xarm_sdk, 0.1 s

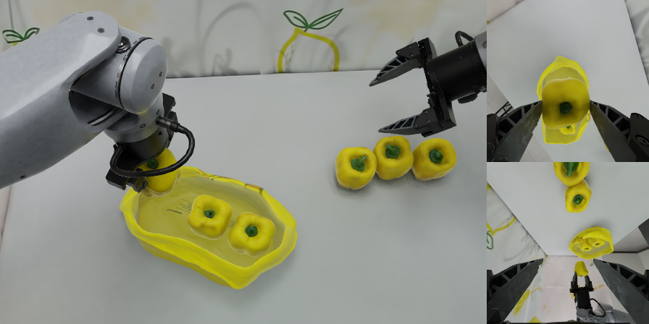R 463 -180 221, -1 76 -65, -100 0 1, 81. L 384 162 201, -1 0 -100, 89 -45 0, 65. Camera 86 51 833, 43 -2 -90, -5 -100 0
right.set_servo_cartesian([462.7, -179.8, 221.2, 179.5, 49.3, -90.2])
right.set_gripper_position(832)
left.set_servo_cartesian([383.8, 161.8, 201.2, -179.7, 0.3, 63.0])
left.set_gripper_position(667)

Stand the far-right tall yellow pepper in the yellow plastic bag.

right.set_servo_cartesian([454.8, -170.0, 218.6, 178.8, 48.7, -91.7])
right.set_gripper_position(415)
left.set_servo_cartesian([383.2, 161.8, 185.9, -179.7, 0.3, 63.1])
left.set_gripper_position(467)
